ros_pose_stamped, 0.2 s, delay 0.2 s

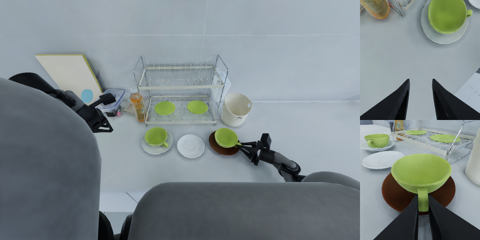R 398 -222 41, 57 79 -22, 81 -58 1, 13. L 400 356 171, 21 -31 -93, -73 -68 7, 34. Base. Camera 63 61 564, 70 1 -72, 0 -100 0
right_pose: {position: {x: 0.3976, y: -0.2219, z: 0.0410}, orientation: {x: -0.691, y: -0.361, z: -0.559, w: 0.282}}
right_gripper: {position: 0.0128}
left_pose: {position: {x: 0.3997, y: 0.3555, z: 0.1709}, orientation: {x: 0.901, y: -0.389, z: 0.160, w: 0.105}}
left_gripper: {position: 0.0337}
base: {forward: 0.0000, left: 0.0000, turn_left: 0.000}

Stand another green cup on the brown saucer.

right_pose: {position: {x: 0.3992, y: -0.2231, z: 0.0410}, orientation: {x: -0.690, y: -0.363, z: -0.560, w: 0.279}}
right_gripper: {position: 0.0000}
left_pose: {position: {x: 0.3998, y: 0.3554, z: 0.1709}, orientation: {x: 0.901, y: -0.389, z: 0.160, w: 0.106}}
left_gripper: {position: 0.0346}
